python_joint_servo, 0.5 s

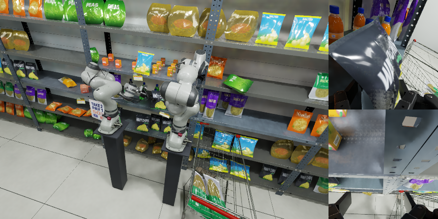R joints -3 -62 -7 -160 -3 127 -9, 356 -361 795, 49 -1 -87, 1 -100 2, 88. L joints -108 -78 112 -150 -17 181 102, 444 36 480, 19 -91 -36, -92 -29 27, 72. Camera -1075 -414 1415, 81 18 -56, 26 -96 6
right.servo_j([-0.053, -1.085, -0.124, -2.792, -0.045, 2.216, -0.165])
right.gripper.move(0.088)
left.servo_j([-1.890, -1.363, 1.959, -2.621, -0.290, 3.157, 1.788])
left.gripper.move(0.072)

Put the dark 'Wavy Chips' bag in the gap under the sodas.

left.servo_j([-1.906, -1.264, 1.949, -2.589, -0.286, 3.045, 1.754])
